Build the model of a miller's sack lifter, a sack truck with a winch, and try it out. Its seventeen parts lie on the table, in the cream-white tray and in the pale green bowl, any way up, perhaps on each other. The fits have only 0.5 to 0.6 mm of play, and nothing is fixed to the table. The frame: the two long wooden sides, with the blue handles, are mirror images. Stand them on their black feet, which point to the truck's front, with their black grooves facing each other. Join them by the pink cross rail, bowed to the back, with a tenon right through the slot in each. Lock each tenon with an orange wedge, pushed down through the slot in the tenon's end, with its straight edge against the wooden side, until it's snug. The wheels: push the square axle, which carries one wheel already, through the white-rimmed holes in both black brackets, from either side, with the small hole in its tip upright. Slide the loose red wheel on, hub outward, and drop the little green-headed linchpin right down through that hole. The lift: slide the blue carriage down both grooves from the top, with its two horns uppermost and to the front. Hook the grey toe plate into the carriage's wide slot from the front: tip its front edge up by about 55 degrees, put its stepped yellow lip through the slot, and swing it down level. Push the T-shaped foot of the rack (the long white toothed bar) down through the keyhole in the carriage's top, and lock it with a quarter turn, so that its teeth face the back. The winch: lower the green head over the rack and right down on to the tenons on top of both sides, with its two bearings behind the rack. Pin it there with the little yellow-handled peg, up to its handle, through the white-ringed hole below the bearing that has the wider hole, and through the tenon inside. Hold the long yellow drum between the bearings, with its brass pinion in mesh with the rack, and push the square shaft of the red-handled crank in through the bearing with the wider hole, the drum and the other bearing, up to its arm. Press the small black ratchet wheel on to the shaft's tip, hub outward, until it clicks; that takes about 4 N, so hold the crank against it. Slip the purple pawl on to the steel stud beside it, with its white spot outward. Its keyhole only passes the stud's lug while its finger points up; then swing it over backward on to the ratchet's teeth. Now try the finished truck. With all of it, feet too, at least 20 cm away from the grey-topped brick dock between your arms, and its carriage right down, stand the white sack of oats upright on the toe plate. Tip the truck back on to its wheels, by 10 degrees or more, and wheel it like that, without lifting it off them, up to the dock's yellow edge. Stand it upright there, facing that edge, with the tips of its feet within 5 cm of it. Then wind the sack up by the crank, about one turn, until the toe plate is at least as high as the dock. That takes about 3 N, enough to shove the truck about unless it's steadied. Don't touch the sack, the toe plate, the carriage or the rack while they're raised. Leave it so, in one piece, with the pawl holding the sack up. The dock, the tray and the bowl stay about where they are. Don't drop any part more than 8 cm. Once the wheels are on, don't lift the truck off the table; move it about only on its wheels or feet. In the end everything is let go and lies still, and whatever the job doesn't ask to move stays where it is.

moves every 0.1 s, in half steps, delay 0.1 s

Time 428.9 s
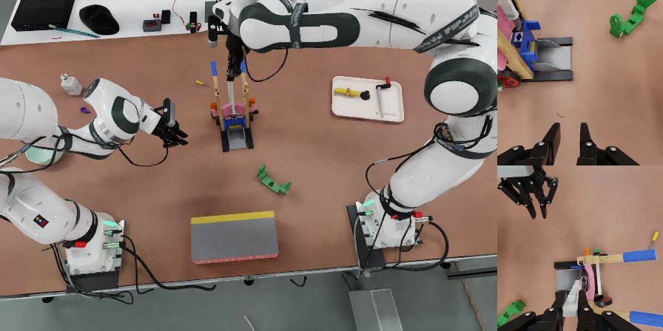C565 R484681412475597496490501599017e600600348 L441727380551586505511499401026e364594304

R494522518
R499508512
R499500510
R501498508
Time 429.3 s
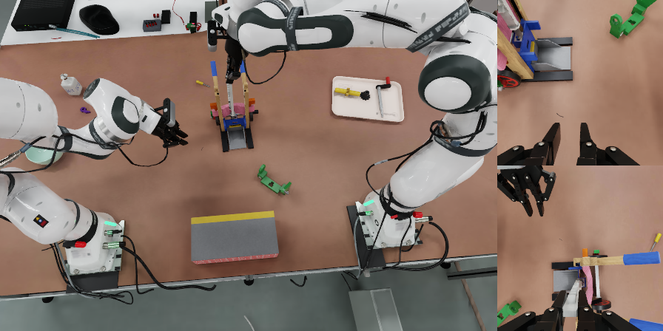C565 R483685413475597496488501599017e599601350 L441727380551586505511499401026e364594304

R499498508
R499498506
R498498504
hold
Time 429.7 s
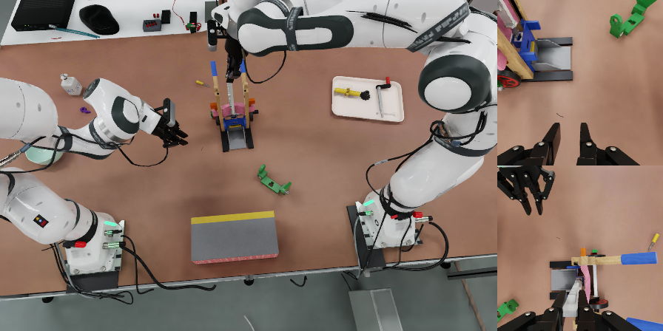C565 R483685414475597497487500599017e599601350 L441727380551586505511499401026e364594304

hold
hold
hold
hold
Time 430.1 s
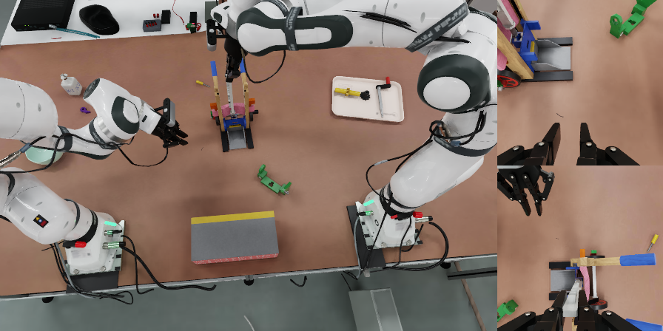C565 R482685414475597497487500599017e599602351 L441727380551586505511499401026e364594304

hold
R504498498
hold
hold
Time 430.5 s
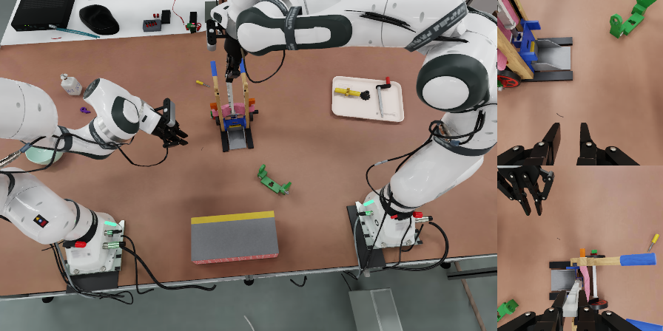C565 R483685414476597497487500599017e598602351 L441727380551586505511499401026e364594304

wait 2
R502506498
R504512498
R504512498
R504512498
R504510498
R502508498
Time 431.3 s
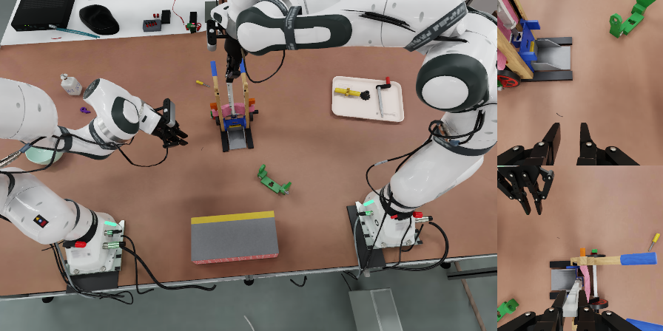C565 R483685414476597496487501599017e598602351 L441727380551586505511499401026e364594304

R502506498
R500504500
hold
hold
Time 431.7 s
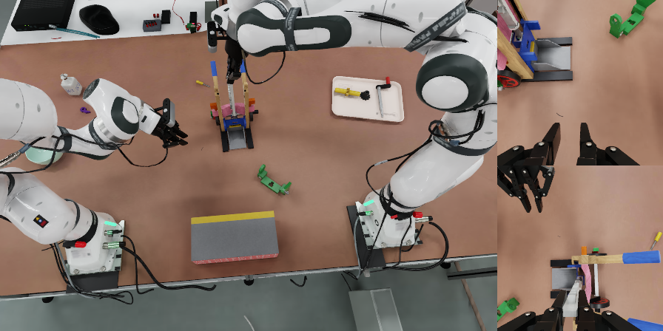C565 R483687414477597496487501599017e598602351 L441727380551586505511499401026e364593304

hold
hold
R498498502
hold
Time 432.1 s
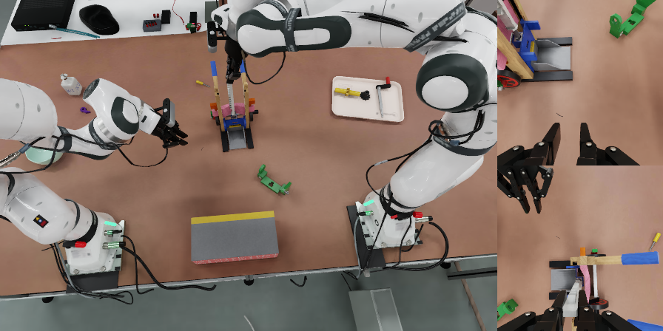C565 R483687414476597496487500599017e598602351 L441727380551586505511499401026e364593304

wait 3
R500500500
R500502500
R500504500
R500506500
R500508500
R500508500
R500510500
R500510500
R500510500
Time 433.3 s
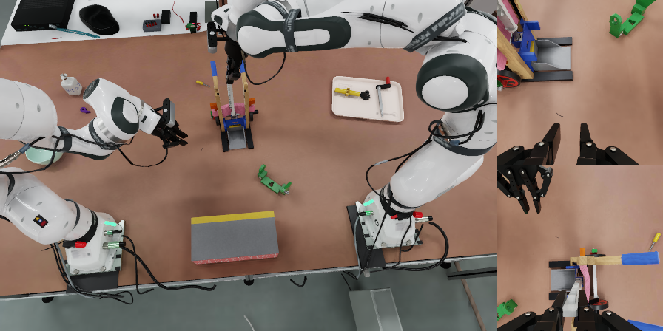C565 R483687414476597497487500599017e598602351 L441727380551586505511499401026e364593304

R500512500
R500510500
R500506502
R500504502
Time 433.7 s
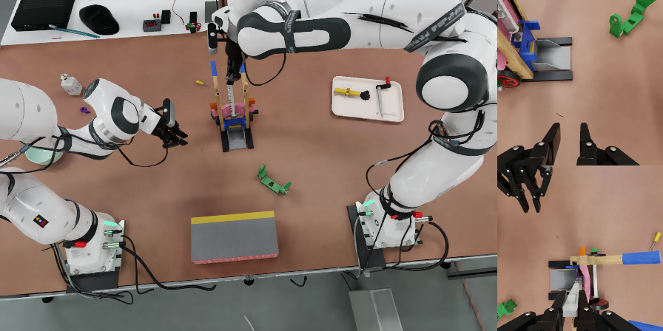C565 R483688414476597497487500599017e598602351 L441727380551586505511499401026e364593304

R498504502
R500504502
R500504502
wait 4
R498506500
R498510500500498500490
R498516500
R500518500
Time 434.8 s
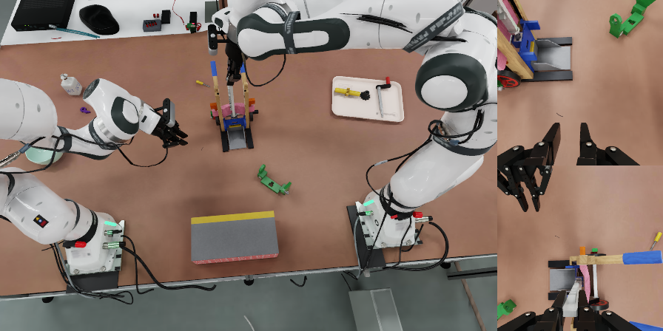C565 R483689414476597496486500599017e598602352 L441727380551586505511499401026e364593304

R500514500
R500512500
R500510500
R500510498
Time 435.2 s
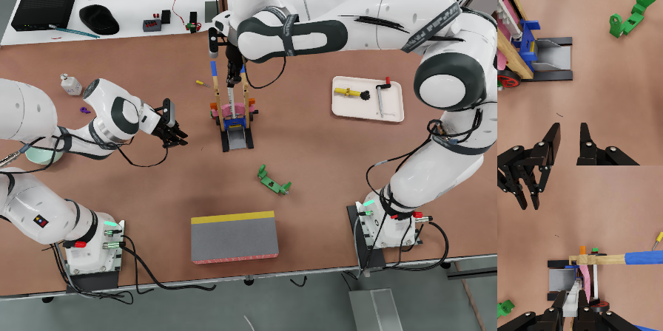C565 R483692414476597496486500599017e598602352 L441727380551586505511499401026e364593304

R500512498
R500508498
R498504500
R498502500
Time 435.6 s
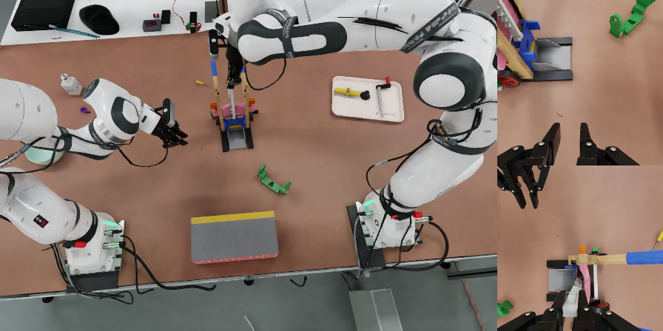C565 R483693414476597496486500599017e598603352 L441727380551586505511499401026e364593304

hold
R500502500500510500490
R500502500500522500490
R500500500500536500490
R502500498500546500490
R504500496500550500490
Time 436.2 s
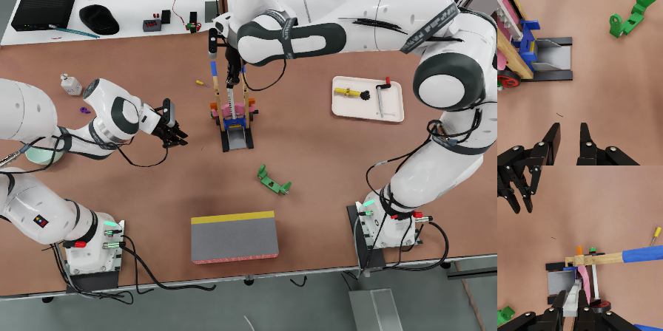C565 R482693415475597498495501600017e597603352 L441727380551586505511499401026e364593304

R510502495500552498490
R515502493500552498490
R517502493500552498490
R517502491500554498490
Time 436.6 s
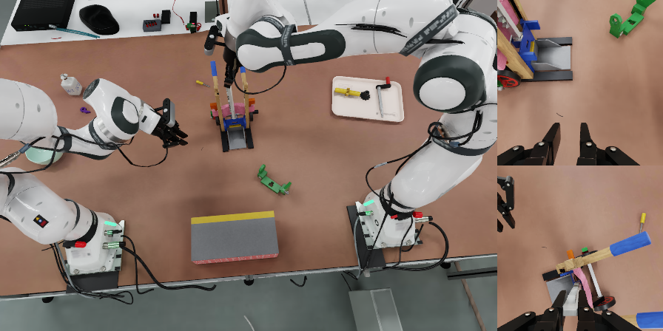C565 R481693416475597504519501598017e597602351 L441727380551586505511499401026e364593304

R517502491500554500490
R517502491500554500490
R517502491500554500490
R517502489500554500490
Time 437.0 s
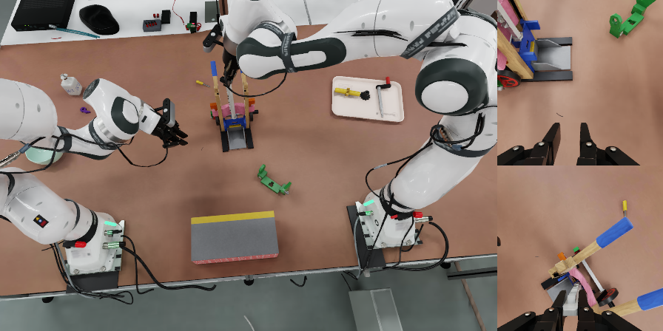C565 R481693416477597510542500591017e597602349 L441727380551586505511499401026e364593304

R515502489498554500490
R515502489498554500490
R515502489498554500490
R515502487498554500490
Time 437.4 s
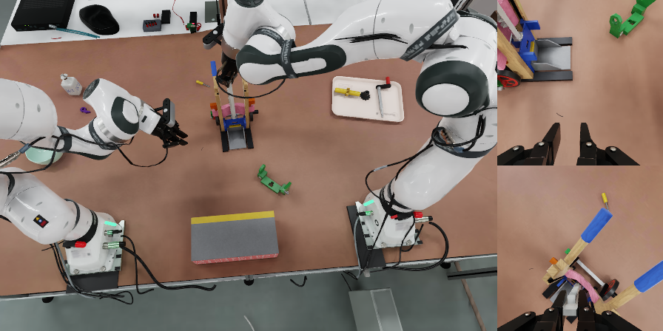C565 R481693417480597516563500577017e597602348 L441727380551586505511499401026e364593304

R517502487498554500490
R517502487498554498490
R519502488496554498490
R517502489496556498490
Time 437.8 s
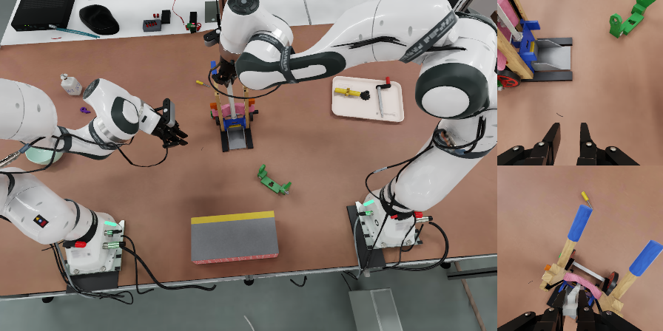C565 R481693417484596521580500560017e596602347 L441727380551586505511499401026e364593304

R517502489496556498490
R515502489496554498490
R511502489496554496490
R509502491494548495490
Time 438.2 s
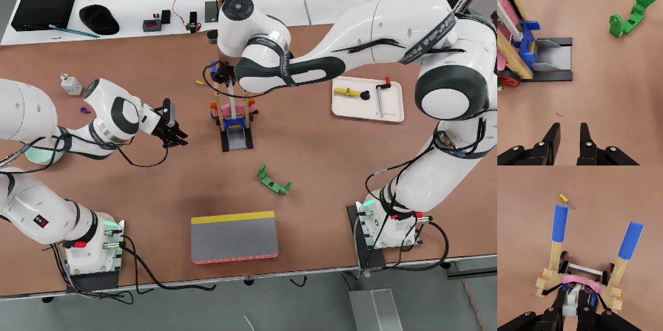C565 R483693416488596525593501538017e595602347 L441727380551586505511499401026e364593304

R507502493494542495490
R504502496496530496490
R504502498496520496490
R504502498496514496490
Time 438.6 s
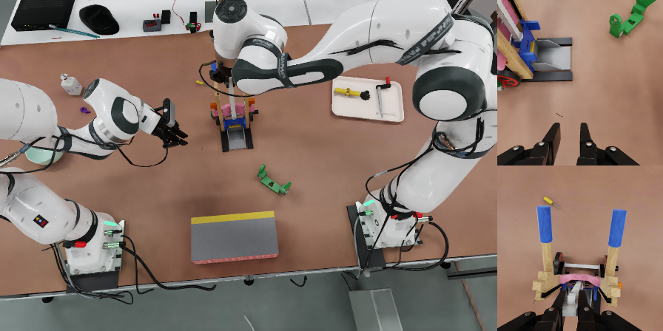C565 R483693416493596525598501522017e594602347 L441727380551586505511499401026e364593304

R504502498496510496490
R504502498498510496490
R504500498498508496490
R504500498498506498490
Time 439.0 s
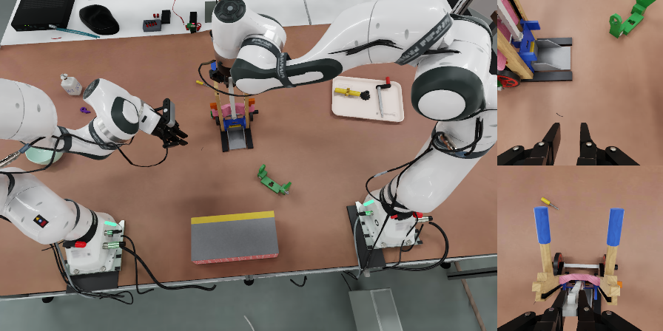C565 R483693416494597525598501519017e594602347 L441727380551586505511499401026e364593304

R504500498
hold
hold
hold
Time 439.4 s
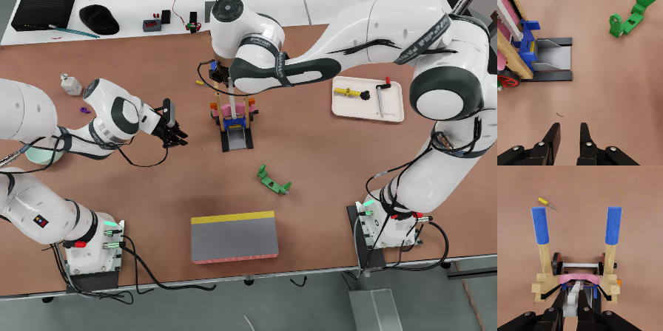C565 R483693416495597525599501517017e593603347 L441727380551586505511499401026e364593304

hold
hold
R502500498500500500514
R502500498500500500508
R502500498500500500508
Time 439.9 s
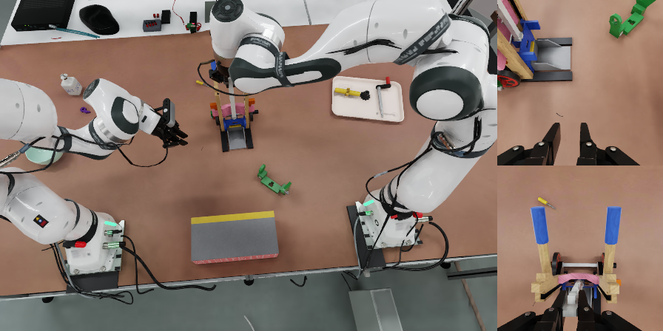C565 R484693416495597525599500517019e593603347 L441727380551586505511499401026e364593304

hold
R496498500
R496498500
R496498500
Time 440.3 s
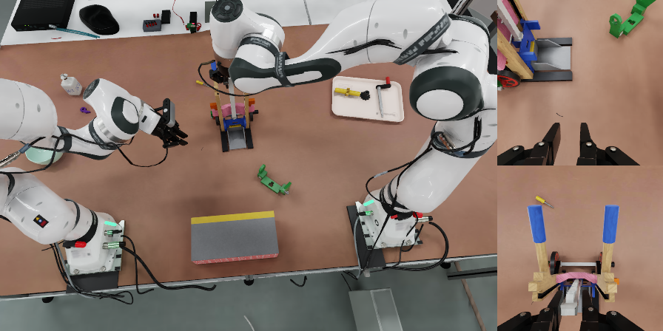C565 R484694415496597524599500517025e593603347 L441727380551586505511499401026e364593304

R496498500
R496498502
R496498502
hold
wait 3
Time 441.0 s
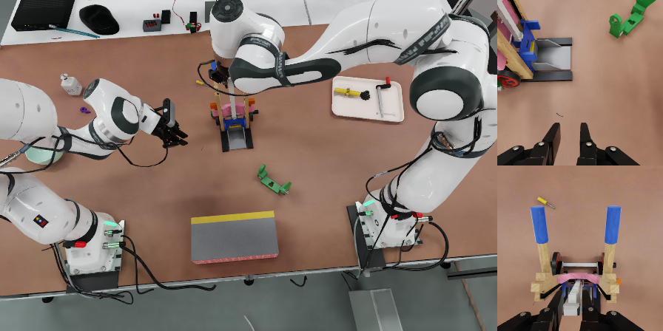C565 R483693415495597525599500517025e593603347 L441727380551586505511499401026e364593304

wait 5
R502498500
R502492498
R502486496
R503480494
R503476494
R503470492
R505466490
R505464488
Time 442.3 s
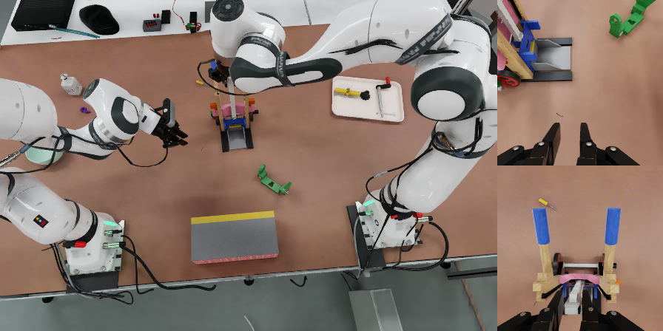C565 R483692416495597525599501517025e594602347 L441727380551586505511499401026e364593304

R505464484
R506460482
R506458478496502496500
R511444467492506495500
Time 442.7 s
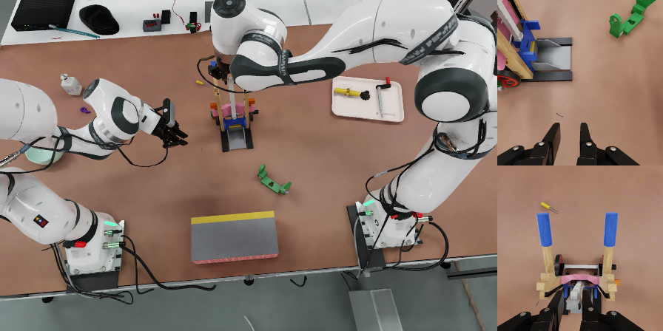C565 R483688415494596527599502517025e595601346 L441727380551586505511499401026e364593304

R514430455492510497500
R529446424488520499517
R544468395486528501517
R559512379484534501517
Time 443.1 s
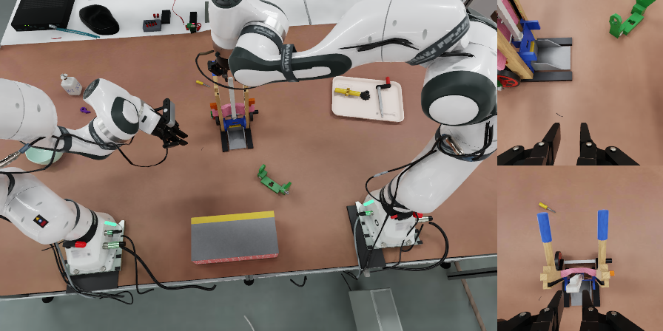C565 R485681411496597525599502510030e597600343 L441727380551586505511499401026e364593304

R570548374484536501505
R577576378484536501500
R574588386486536503500
R570594396488536505500
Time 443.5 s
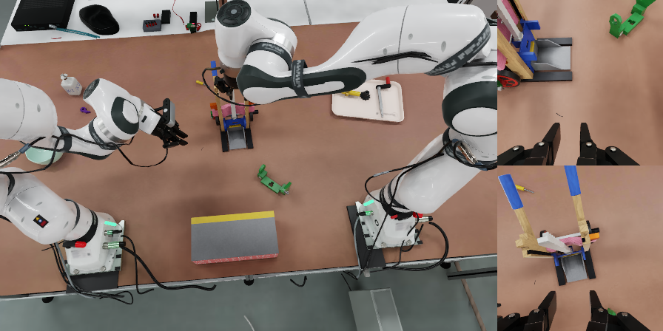C565 R492688395499598518600502492042e602597336 L441727380551586505511499401026e364593304

R565596399488538505500
R561600405488538505500
R557600407488538505500
R554604412488536505500
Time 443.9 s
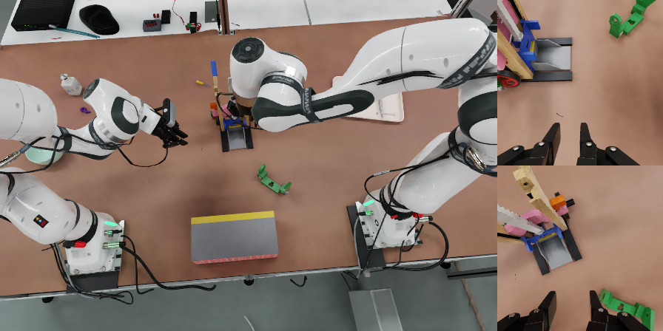C565 R501705381501599513596502473042e606596332 L441727380551586505511499401026e364593304

R550604416488536505500
R547608424488538505500
R540610429486538505500
R529612442486536505500
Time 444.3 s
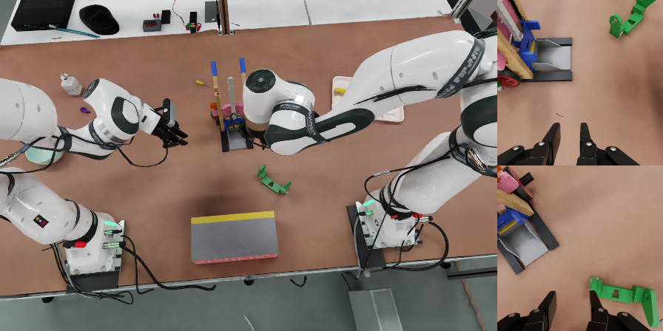C565 R508722371501600507589502455042e606596332 L441727380551586505511499401026e364593304

R518614451486534503500
R505602466488524503500
R494590475490516501500
R487560483492508501500
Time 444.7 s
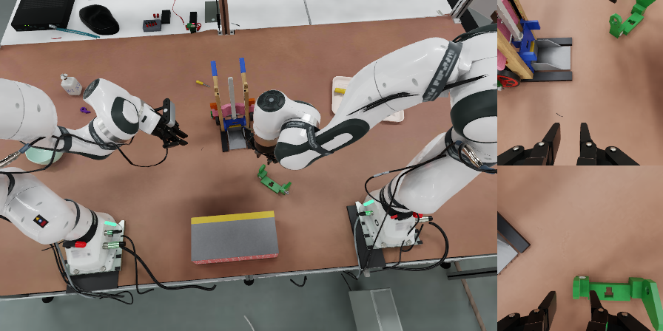C565 R513738365500600503581502442042e602597334 L441727380551586505511499401026e364593304

R487534491
R488514497
R490502501
R490500501
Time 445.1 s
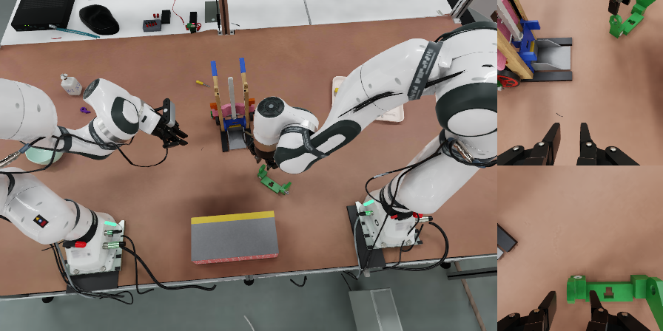C565 R513743363499600500580500440042e598599338 L441727380551586505511499401026e364593304

R490500501
R492502501
R494502499
R496504500
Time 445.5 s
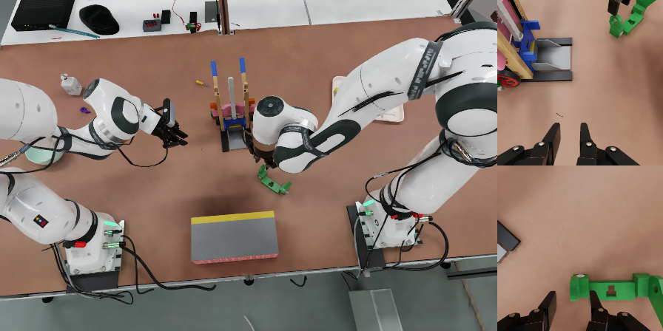C565 R512743364499600500580501439042e598599338 L441727380551586505511499401026e364593304

R500504498
hold
hold
hold
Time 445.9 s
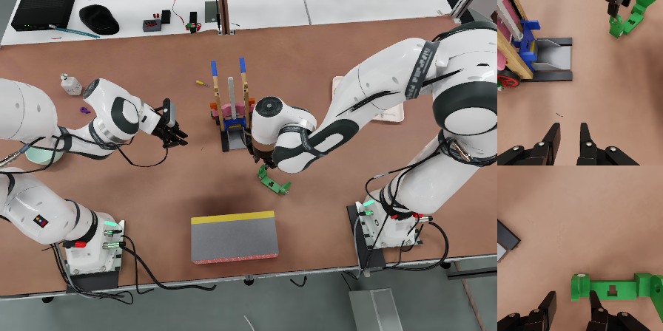C565 R512744364499600500580501439042e597599339 L441727380551586505511499401026e364593304

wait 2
R502516500
R502530500
R502536500
R498540500
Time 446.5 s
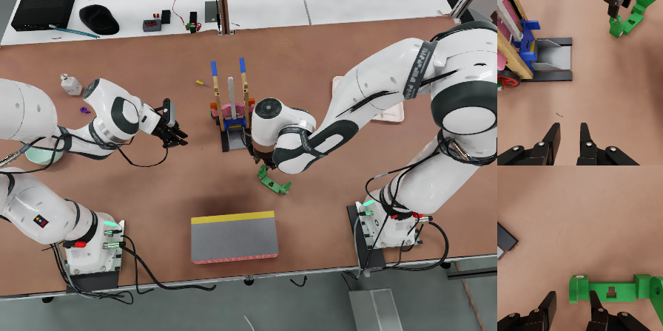C565 R512745363500600500580500440042e596600339 L441727380551586505511499401026e364593304

R494538503
R491534505500500502500
R493528507
R493524507
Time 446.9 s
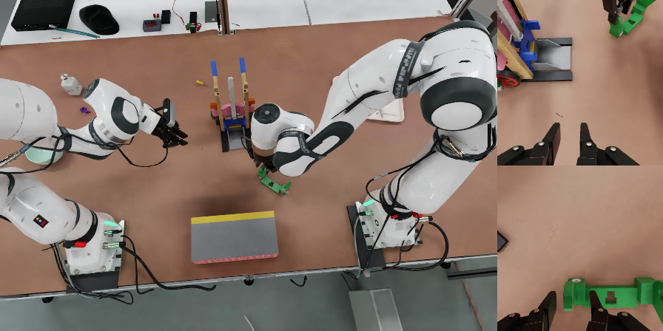C565 R513750362502600500580499440042e593601342 L441727380551586505511499401026e364593304

R493524507
R493524505
R493522505
R494516503
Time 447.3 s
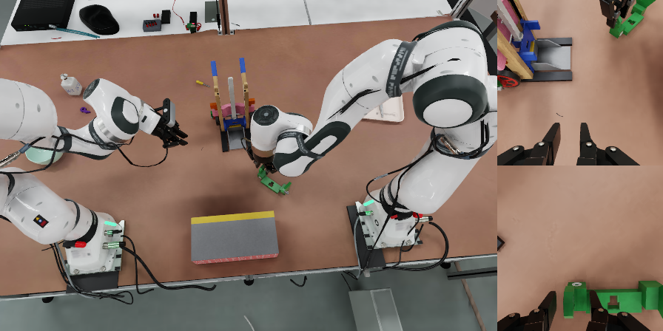C565 R513753363502600499580498440042e591602344 L441727380551586505511499401026e364593304

R494510503
R494506503
R494504503
R494504503
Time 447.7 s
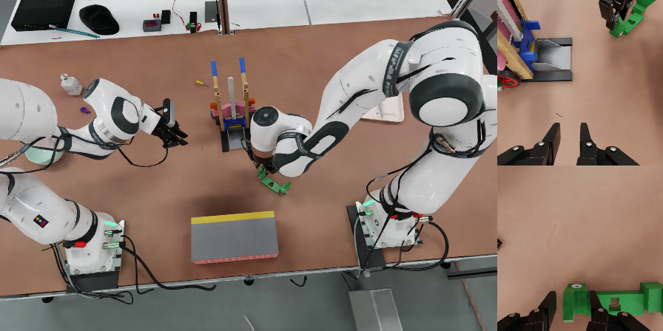C565 R512754363502600499580498440042e590603345 L441727380551586505511499401026e364593304

R496504502
R498504500
hold
hold
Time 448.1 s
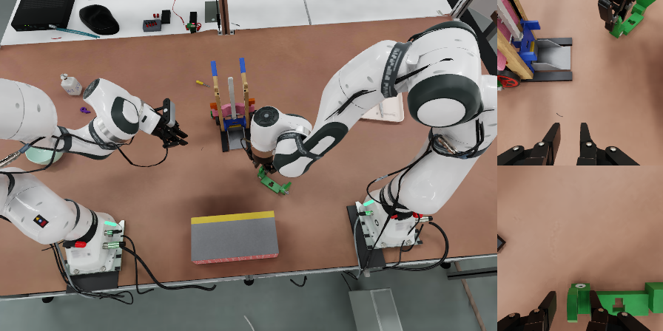C565 R511755363500600500580500440042e590603345 L441727380551586505511499401026e364593304

hold
hold
R502498500500500500460
R502498500500500500460
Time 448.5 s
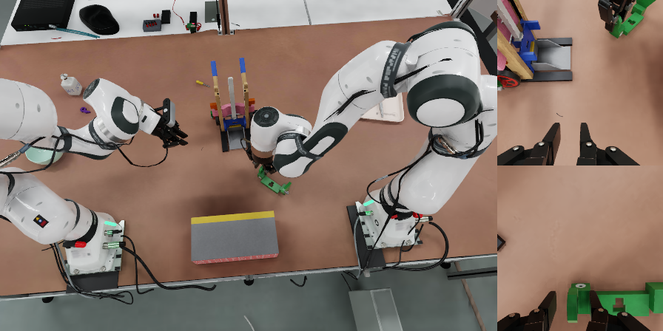C565 R511755363500600500580500440041e590603345 L441727380551586505511499401026e364593304

R502498500500500500460
R502498500500500500473
R502498500500500500487
R502498500500500500489
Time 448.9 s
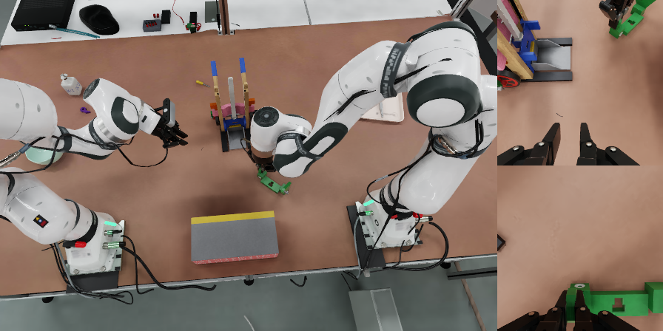C565 R511755363500600500580500440011e590603345 L441727380551586505511499401026e364593304

R502498500500500500489
R502498500500500500489
R502498500
R502498500
R502498500
R502498500
R502498500
R502498500
R502498500
R502498500
R502498500
R502498500
R502490500
R502480500
R502464500
R502446498
R504436496
R507432493
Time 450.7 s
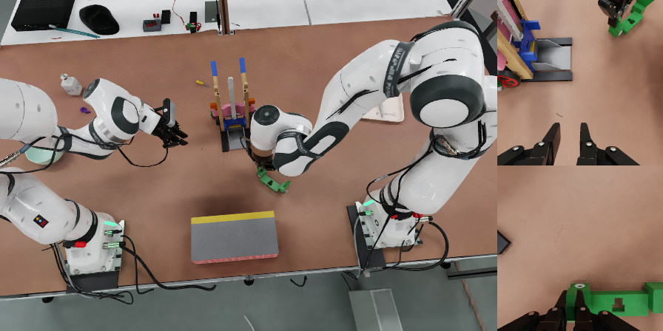C565 R511752364499600500579501439011e591603344 L441727380551586505511499401026e364594304

R509448493
R511466493
R511480491
R509488491
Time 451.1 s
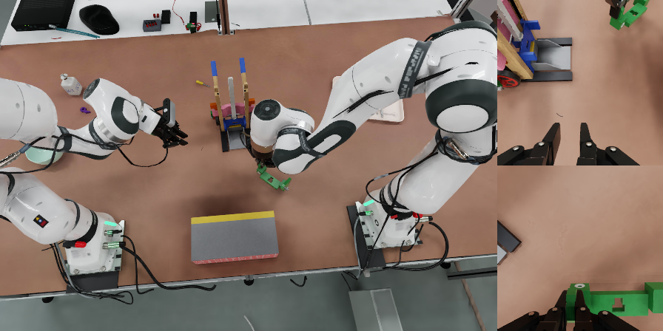C565 R511746364499600501579502439011e595600340 L441727380551586505511499401026e364594304

R505490490
R503490492
R503488494
R500490498
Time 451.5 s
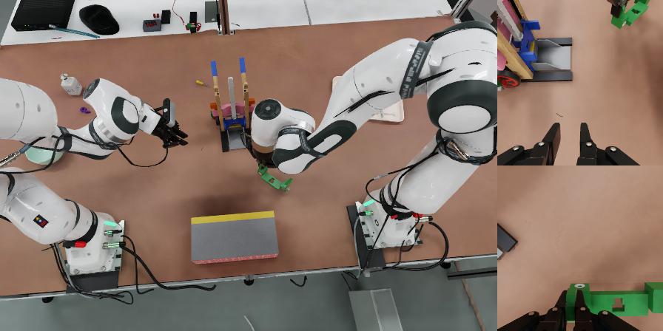C565 R512746364500600500580500439011e596600340 L441727380551586505511499401026e364594304

R500492500
R498496500
hold
hold
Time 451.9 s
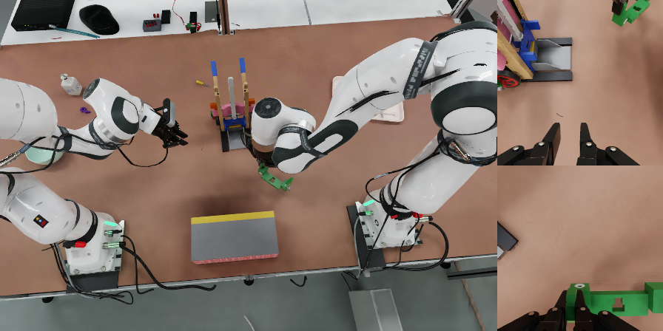C565 R512744363500600500580500440011e597599339 L441727380551586505511499401026e364593304

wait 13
R487482513 L500472500
R476460526 L500442500
R460426545 L498398500
R449398558 L496360496
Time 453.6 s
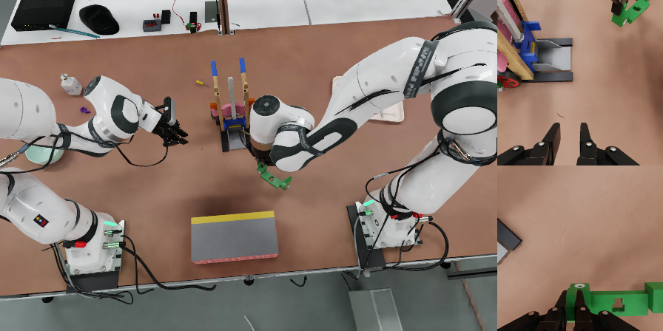C565 R510742365500600499580499440011e597599339 L442725380550587504511498401026e363594302

R446378563 L493336489
R446370565502498500490 L489328485
R450368564502486502490 L486330481
R450370562500476502490 L485336483
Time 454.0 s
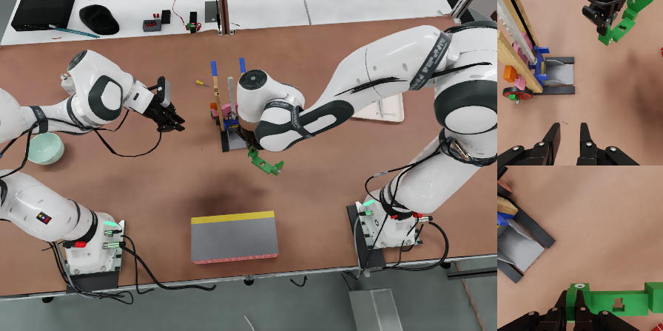C565 R501726373500600499580499440011e599599339 L443703382551586503510497401026e355595288

R450374564500468502490 L487342485
R450376564500466502490 L491344487
R448376566500466502490 L493346489
R444380565498464502490 L493346491
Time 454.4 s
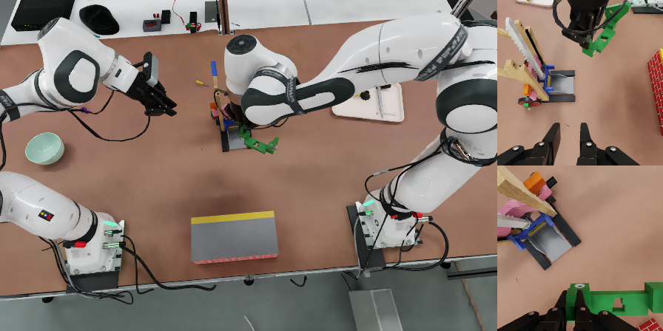C565 R494707382499600499589500454011e599598339 L442679380552585504510498401026e351599276

R440384569498464500490 L493352493
R433390572498464500490 L493358493
R429398578498462500490 L492380495
R426402584500462498490 L495400493
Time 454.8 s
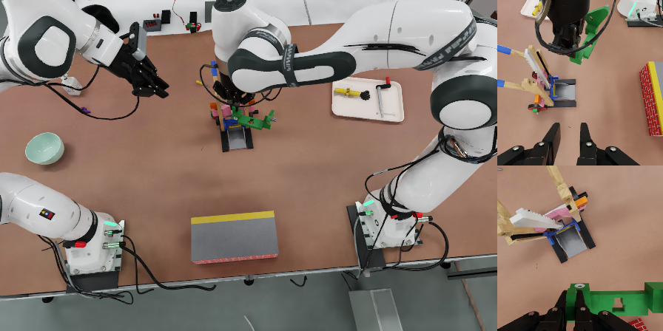C565 R487687389498600498596501472011e597600342 L442658380552585504510498401026e350601272

R423406594502460498490 L495438493
R423408601506460497490 L495468493
R420422613508460497490 L495488493
R417438615509462495490 L495496493
